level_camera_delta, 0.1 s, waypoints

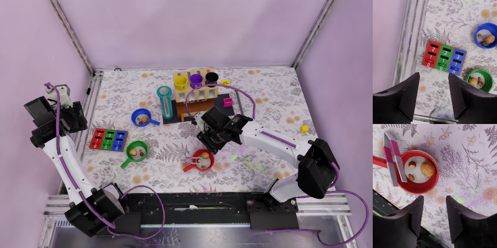R 90 846 387, -31 91 27, 65 0 76, 37. L -419 706 428, -13 65 75, 98 0 18, 46. Camera 967, -2 86 50, 100 2 0

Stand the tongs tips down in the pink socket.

R470500490496488480499 L500501500500500500501
